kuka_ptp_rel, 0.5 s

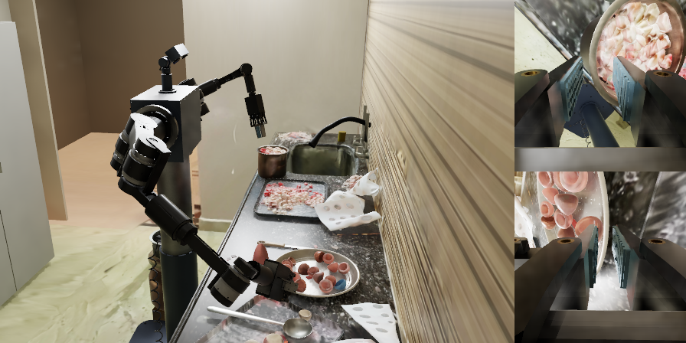R joints -28 21 -41 155 81 -24, 500 -541 63, 30 71 -63, -24 -59 -77, 13. L joints -24 -32 -100 82 -104 151, 294 635 202, 24 -22 -95, 70 -63 32, 26. Camera 522 -1713 857, -10 93 -34, 99 11 0

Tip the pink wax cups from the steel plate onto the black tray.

R: PTP_REL {A1 -1.35, A2 0.87, A3 -2.28, A4 0.56, A5 -3.43, A6 0.26}
R: GRIP(14.4)
L: GRIP(28.0)
